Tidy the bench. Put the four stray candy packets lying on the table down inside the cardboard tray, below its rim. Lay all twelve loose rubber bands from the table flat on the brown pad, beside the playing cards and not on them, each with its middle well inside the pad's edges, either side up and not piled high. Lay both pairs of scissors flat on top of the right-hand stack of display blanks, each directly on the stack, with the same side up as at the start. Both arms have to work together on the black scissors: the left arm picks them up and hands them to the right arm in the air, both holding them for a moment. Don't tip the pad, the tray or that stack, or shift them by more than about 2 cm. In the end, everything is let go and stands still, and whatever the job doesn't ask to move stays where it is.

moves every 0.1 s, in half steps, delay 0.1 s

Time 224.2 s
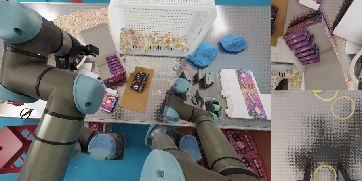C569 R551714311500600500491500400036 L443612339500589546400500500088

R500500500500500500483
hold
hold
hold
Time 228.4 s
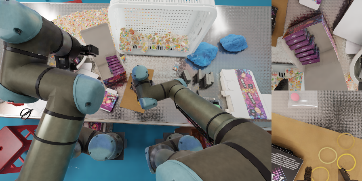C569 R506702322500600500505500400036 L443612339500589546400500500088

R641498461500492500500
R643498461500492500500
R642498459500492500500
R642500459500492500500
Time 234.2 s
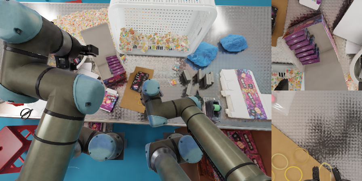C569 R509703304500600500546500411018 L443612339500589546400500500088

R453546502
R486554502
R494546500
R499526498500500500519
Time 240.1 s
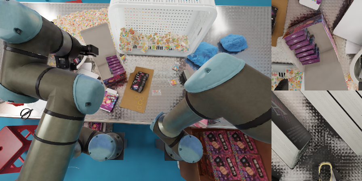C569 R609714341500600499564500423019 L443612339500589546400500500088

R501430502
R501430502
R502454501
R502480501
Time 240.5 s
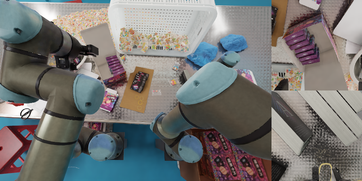C569 R609702341500600499564500423019 L443612339500589546400500500088

hold
hold
R498480501
R494462500
R454462491
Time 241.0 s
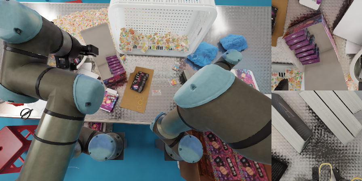C569 R609699341500600499564500423019 L443612339500589546400500500088

R415476483
R368490470502498499500
R351494466
R337498462500496500500
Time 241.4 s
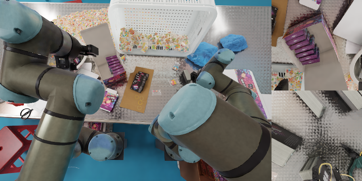C569 R589697337500600500565500424019 L443612339500589546400500500088

R338500464
R337500462500496500500
R337500462
R337498462
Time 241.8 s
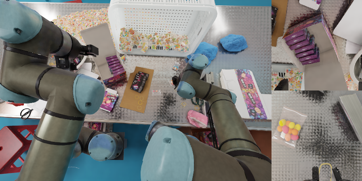C569 R559697330500600500566500425019 L443612339500589546400500500088

R340498463500498500500
R340500463
R339500461500496500500
R339500461
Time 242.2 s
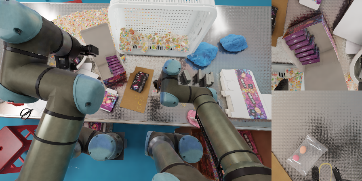C569 R526697322500600500567500426019 L443612339500589546400500500088

R338498464500496500500
R351506466
R366512471
R416550480
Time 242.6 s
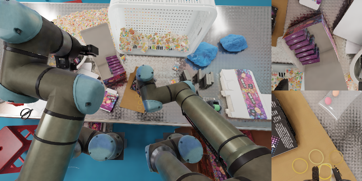C569 R500698316500600500568500427019 L443612339500589546400500500088

R454580491
R489584497
R495564497
R500530500500498500517
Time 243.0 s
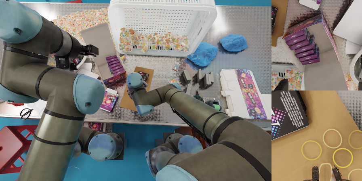C569 R497710316500600500568500427019 L443612339500589546400500500088

R500514500500498500517
R500498500500498500516
hold
hold
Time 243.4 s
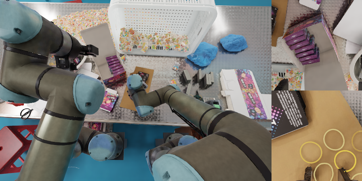C569 R497712315500600500569500428036 L443612339500589546400500500088

hold
hold
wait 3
R500482500
R502462499
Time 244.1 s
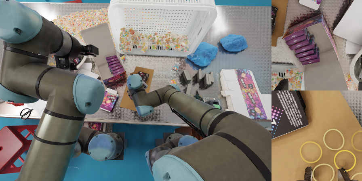C569 R497710315500600500569500428036 L443612339500589546400500500088

R533446500
R564446498
R612466494500498500500
R638486491
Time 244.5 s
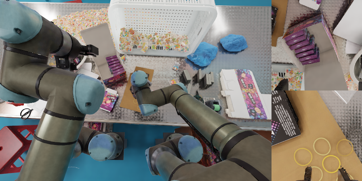C569 R506702315500600500569500428036 L443612339500589546400500500088

R660500489500496500500
R660498489
R660498489500496500500
R660500489
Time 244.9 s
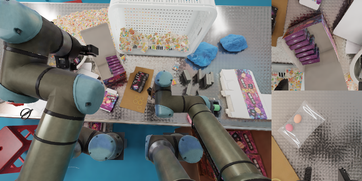C569 R536702314500600500571500429036 L443612339500589546400500500088

R659500490500496500500
R659500490
R655498491500496500500
R648500490
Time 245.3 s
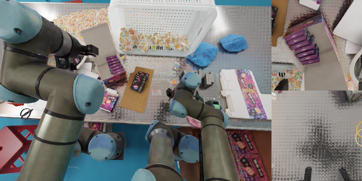C569 R565701312501600500572500431036 L443612339500589546400500500088

R610500492499496502500
R577500494
R532500498
R512502499
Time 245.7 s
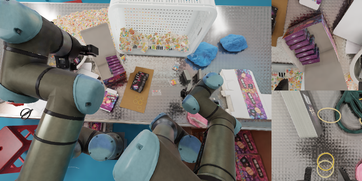C569 R581701311500600499573500432036 L443612339500589546400500500088

hold
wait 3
R498514501500508500500
R498528501500516500500
R500546500500514500500
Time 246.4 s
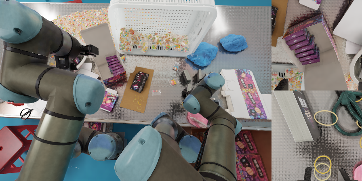C569 R581703311500600500570500429036 L443612339500589546400500500088

R500554500
R499548498
R499536498
R500520500
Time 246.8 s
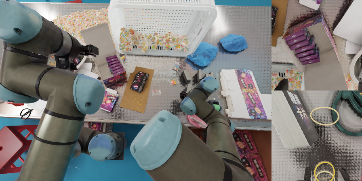C569 R581712311500600500569500427036 L443612339500589546400500500088

R500514500
R500504500
hold
hold
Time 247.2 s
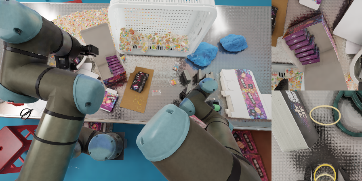C569 R581713311500600500569500427036 L443612339500589546400500500088

hold
R500500500500500500482
R500500500500500500482
R500500500500500500483
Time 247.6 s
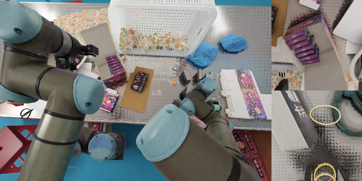C569 R581713311500600500569500427020 L443612339500589546400500500088

hold
hold
hold
hold
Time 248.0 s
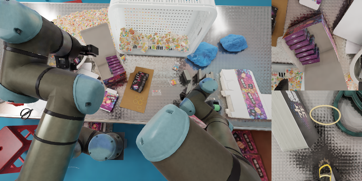C569 R581713311500600500569500427018 L443612339500589546400500500088

R500476500
R500452500
R501432502
R501434502
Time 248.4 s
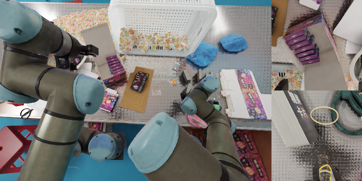C569 R581705311499600500569500427018 L443612339500589546400500500088

R501458502
R501482502
hold
hold
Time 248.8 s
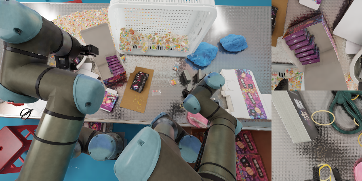C569 R581701311500600500569500427018 L443612339500589546400500500088

R482500503
R462500506
R415502514
R381502519
R351502524500502500500
